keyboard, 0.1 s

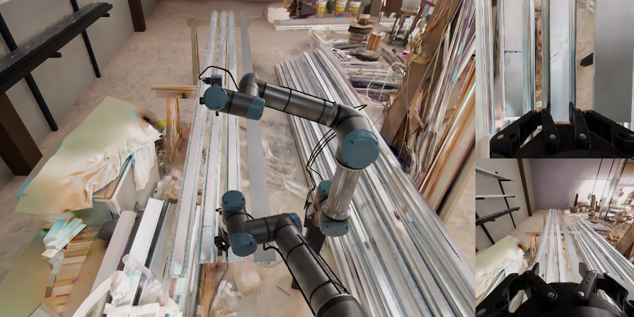R -68 585 1020, -1 53 85, 100 -1 2, 87. L -4 977 564, 0 100 -1, 100 0 2, 42. Camera 1912, 1 66 75, 100 -1 0

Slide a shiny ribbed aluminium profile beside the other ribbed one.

L> a5 x17
